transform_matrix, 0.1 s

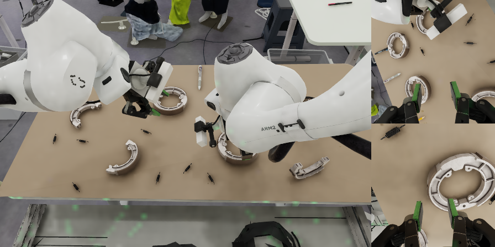R 335 -151 61, 4 -19 -98, 100 8 2, 38. L 378 77 208, 25 -47 -85, -82 37 -44, 47. Camera -124 -6 705, 66 2 -75, 1 -100 -2
right matrix: -0.073 0.997 0.038 0.335 0.978 0.079 -0.194 -0.151 -0.197 0.023 -0.980 0.061; gripper: 0.038
left matrix: -0.517 -0.819 0.247 0.378 -0.803 0.365 -0.471 0.077 0.296 -0.442 -0.847 0.208; gripper: 0.047

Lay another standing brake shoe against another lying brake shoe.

right matrix: -0.139 0.990 0.001 0.322 0.985 0.138 -0.102 -0.184 -0.101 -0.013 -0.995 0.087
left matrix: -0.573 -0.791 0.212 0.376 -0.761 0.419 -0.495 0.028 0.303 -0.445 -0.843 0.198
